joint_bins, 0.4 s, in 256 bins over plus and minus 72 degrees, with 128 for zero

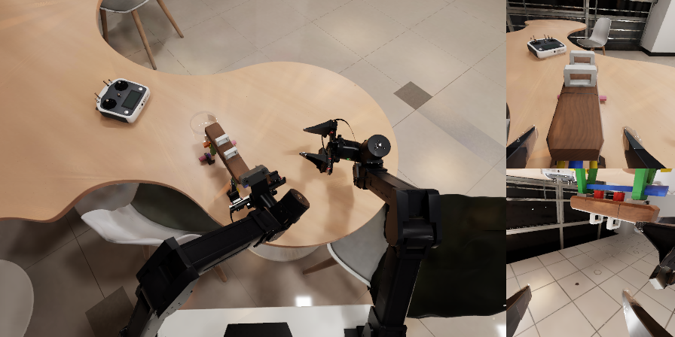R joints -3 129 81 65 -78 -166, 504 -157 186, 23 97 6, -97 23 -1, 83. L joints -55 122 88 -16 -77 -51, 418 23 147, 86 46 -21, 48 -88 1, 79. Camera 48 6 877, 48 -1 -88, -3 -100 -1

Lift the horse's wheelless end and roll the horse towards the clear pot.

128 128 128 128 128 128 243 122 131 152 73 134 94 232
